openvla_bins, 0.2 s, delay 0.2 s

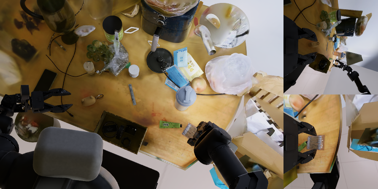R 243 184 1375, -14 15 98, -58 79 -20, 61. L -322 23 1321, 91 -8 40, 24 89 -38, 49. Camera 1410, 0 -26 -97

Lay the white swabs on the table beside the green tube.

128 129 132 128 128 128 56 128 128 128 128 128 128 138
